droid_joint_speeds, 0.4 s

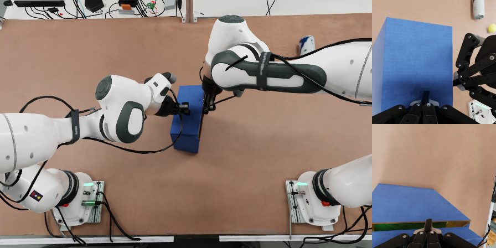R joints 25 5 29 -115 21 113 133, 260 -44 265, -35 14 -93, -94 -5 35, 0. L joints -33 -14 -34 -146 -61 165 -7, 253 26 276, 14 -61 -78, -14 -79 59, 0. Camera -81 21 1039, 35 1 -94, 0 -100 -1

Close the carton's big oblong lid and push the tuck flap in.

[0.00, 0.00, 0.00, 0.00, 0.00, 0.00, 0.00, 1.00, -0.01, 0.00, 0.01, 0.00, 0.01, 0.00, -0.01, 1.00]
